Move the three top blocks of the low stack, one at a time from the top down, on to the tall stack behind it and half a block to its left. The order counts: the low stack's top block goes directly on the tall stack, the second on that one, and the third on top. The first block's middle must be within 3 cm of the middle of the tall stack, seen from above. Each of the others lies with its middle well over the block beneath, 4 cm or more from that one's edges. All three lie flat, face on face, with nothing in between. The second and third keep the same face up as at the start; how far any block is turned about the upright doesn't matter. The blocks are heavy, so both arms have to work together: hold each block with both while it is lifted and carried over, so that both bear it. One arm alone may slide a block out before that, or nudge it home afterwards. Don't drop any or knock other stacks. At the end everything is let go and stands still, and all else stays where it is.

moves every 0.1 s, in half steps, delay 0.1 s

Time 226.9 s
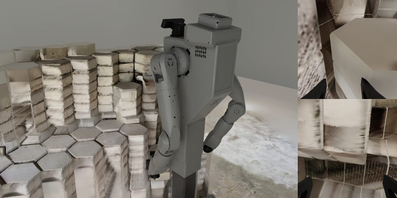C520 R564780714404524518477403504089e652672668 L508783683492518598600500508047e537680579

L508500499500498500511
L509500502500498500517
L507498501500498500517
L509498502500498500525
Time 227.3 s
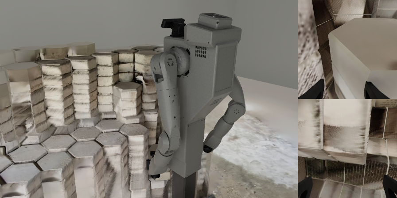C520 R564780714404524518477403504089e652672668 L508783683492518598600500508051e537680578

L510500503500498500525
L510500503500498500530e495500496
L512500505500500500525e494500495
L509500505499502502518
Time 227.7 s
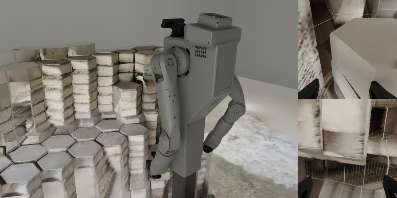C520 R564780714404524518477403504089e652672668 L510783682490518598599500510067e538680578

L504500508500502500513
L505500507498502499513
L504500508500502500513
L503502505497502500513
L502500507498502499512
L503502505498502499512
L503502505498502499512
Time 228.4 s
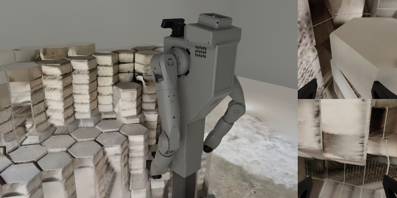C520 R564780714404524518477403504089e652672668 L510783682490518598599500510070e537680577

L503500505499500502512
L503500505499500502512
L505502507498502499512
L505502507498502499512
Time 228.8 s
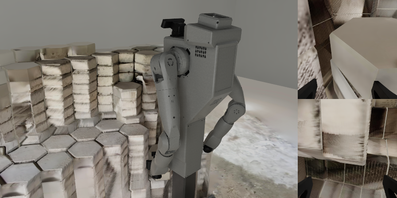C520 R564780714404524518477403504089e652672668 L510783682490518598600500510070e537680577

L503500505498500499512
L503502505498500499512
L503502505498502499512
L503502505500500500512
L503500505500500500512
L502500507500500500512
L504500508500502500512
L504498508500502500512
L505500509498500499519
L507500514498500499519
